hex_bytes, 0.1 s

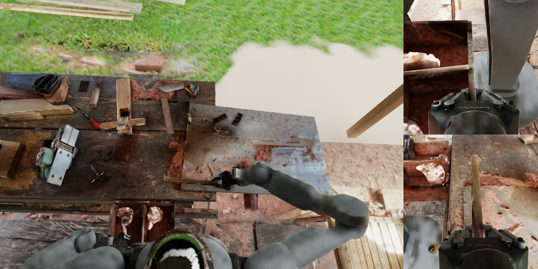R 76 1249 328, -65 76 8, 7 -4 100, 22. L -287 1366 52, 62 78 0, -2 2 -100, 12. Camera 1321, 2 90 43, 100 -2 0

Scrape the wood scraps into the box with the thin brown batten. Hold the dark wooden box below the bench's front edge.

78A8597AE7FB7F5809FFF800800800800800800FFF
